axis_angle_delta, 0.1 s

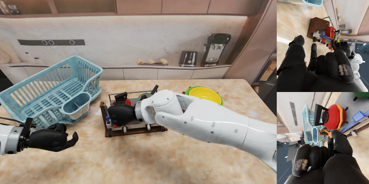R 469 70 179, 58 7 -81, 10 -100 -2, 11, tips 2 -140 180, -3 -158 180, -10 -140 106, 3 -137 95, 18 -130 87. L 373 264 178, 58 0 -82, 1 -100 0, 34, tips -9 132 183, -6 177 181, -15 141 92, 4 140 85, 17 139 82. Camera 92 -13 692, 70 2 -71, 2 -100 -1

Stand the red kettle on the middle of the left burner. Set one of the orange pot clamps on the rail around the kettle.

right position: 0.0 -0.2 -0.2; rotation: -0.86 0.36 -0.37 0.2; gripper: 0.0; thumb: -0.1 0.0 0.0; index: 0.0 0.0 0.0
left position: 0.0 0.0 0.0; rotation: -0.19 0.94 -0.29 0.1; gripper: 3.8; thumb: 0.0 0.0 0.0; index: 0.0 0.0 0.0
